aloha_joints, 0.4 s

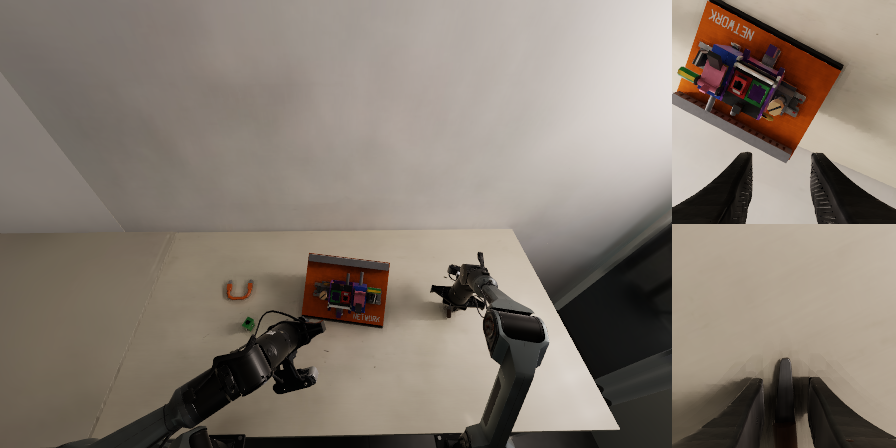R joints -8 122 -80 -1 48 14, 407 -378 14, 7 -4 -100, -40 -92 1, 26. L joints -56 65 -60 23 56 104, 219 101 277, 60 -26 -75, -10 91 -39, 34. Camera -52 34 926, 67 -2 -74, -1 -100 2
[-0.969, 1.141, -1.049, 0.399, 0.980, 1.810, 0.34, -0.133, 2.133, -1.389, -0.023, 0.839, 0.249, 0.27]

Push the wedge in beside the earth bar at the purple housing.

[-0.969, 1.141, -1.049, 0.399, 0.980, 1.810, 0.35, -0.133, 2.133, -1.389, -0.023, 0.839, 0.249, 0.00]
